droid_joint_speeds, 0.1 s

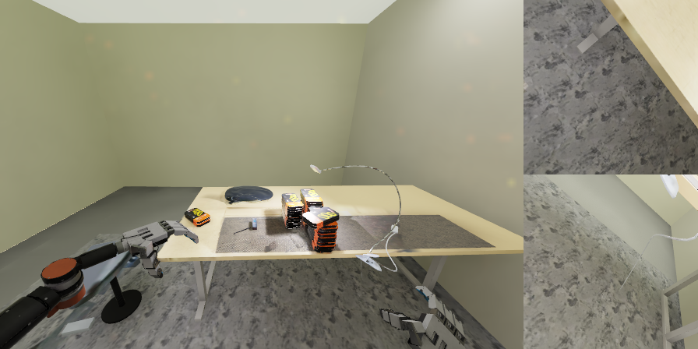R joints 113 -87 23 36 -66 -105 -14, 556 -491 -4, 69 14 -71, -14 99 6, 140, tips -102 -34 149, -163 -200 128, -134 -218 126, -104 -235 124. L joints -118 -50 -68 75 -124 -34 -99, 648 374 121, 2 -1 -100, 99 -16 2, 145, tips -104 36 147, -158 206 126, -128 223 125, -95 235 126. Torso joints 511. Base. Head 0 21. Camera 112 -2 674, 94 1 -33, 2 -100 0

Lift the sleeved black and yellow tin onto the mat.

[0.00, 0.00, -0.03, 0.13, 0.00, 0.03, -0.25, 0.02, 0.000, 0.000, 0.000, 0.000, 0.000, 0.000, 0.000, 0.000, 0.000, 0.000, 0.000, 0.000, 0.00, 0.00, 0.00, 0.00, 0.00, 0.00, 0.01, 0.23, 0.015, 0.095, -0.023, 0.187, -0.282, 0.141, 0.177, -0.289, 0.137, 0.155, -0.274, 0.107, 0.000, 0.000, 0.000, -0.01, 0.00, 0.00]
